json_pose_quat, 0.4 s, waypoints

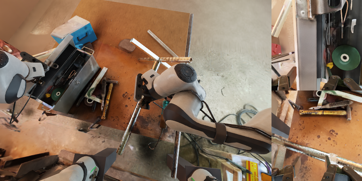R 438 47 296, 0 37 -93, 100 0 0, 54. L 495 670 329, 16 44 -88, -33 -82 -47, 64. Camera 266 43 934, 33 5 -94, 9 -100 -3
{"right": {"position": [0.438, 0.047, 0.296], "rotation": [0.135, -0.695, -0.694, -0.135], "gripper": 0.054}, "left": {"position": [0.495, 0.670, 0.329], "rotation": [0.238, -0.953, 0.183, -0.040], "gripper": 0.064}}

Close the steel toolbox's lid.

{"right": {"rotation": [0.135, -0.694, -0.694, -0.135], "gripper": 0.053}, "left": {"position": [0.483, 0.640, 0.314], "rotation": [0.321, -0.929, 0.176, -0.064]}}
